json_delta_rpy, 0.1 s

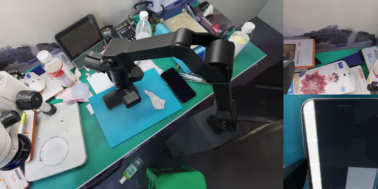R 276 -30 22, 0 1 -100, -100 -7 0, 66. L 356 305 315, 83 0 -56, -1 -100 -2, 86. Camera 1 24 595, 37 -19 -91, -44 -90 0

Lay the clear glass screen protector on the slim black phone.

{"right": {"grip": 0.72}}
